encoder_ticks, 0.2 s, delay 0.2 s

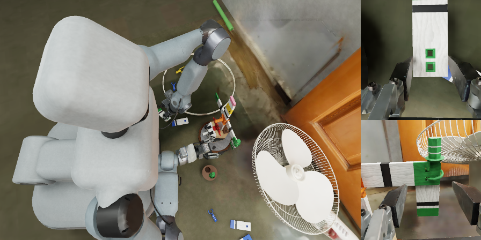R joints 136 -67 116 97 21 15 73, 386 73 311, 96 25 -7, 25 -97 0, 57. L joints -21 -59 144 -108 79 -13 14, 87 321 90, -31 7 -95, 76 61 -20, 42. Camera 159 -190 1290, 1 38 -93, 100 -3 0
3598,1284,3365,3157,2284,2224,2878,57,1814,1381,3683,820,2949,1898,2209,42

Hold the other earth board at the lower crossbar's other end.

3598,1284,3365,3157,2284,2224,2878,58,1706,1453,3726,818,3066,1991,1972,0
